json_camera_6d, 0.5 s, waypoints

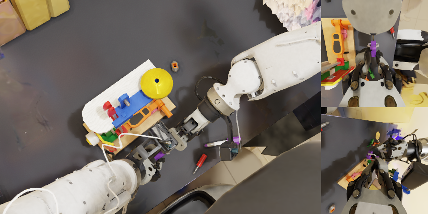R 33 91 874, -67 66 33, -39 7 -92, 0. L -9 131 903, 44 -13 89, 63 75 -20, 12. Camera 1001, 0 -27 -96
{"right": {"position": [0.033, 0.091, 0.874], "rotation": [0.632, 0.747, -0.208, -0.387, 0.072, -0.919], "gripper": 0.000}, "left": {"position": [-0.009, 0.131, 0.903], "rotation": [0.639, -0.650, -0.411, 0.632, 0.748, -0.201], "gripper": 0.012}}

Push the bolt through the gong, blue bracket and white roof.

{"right": {"position": [0.056, 0.066, 0.861], "rotation": [0.625, 0.753, -0.205, -0.387, 0.072, -0.919], "gripper": 0.000}, "left": {"position": [-0.009, 0.131, 0.903], "rotation": [0.638, -0.651, -0.411, 0.633, 0.748, -0.200], "gripper": 0.000}}
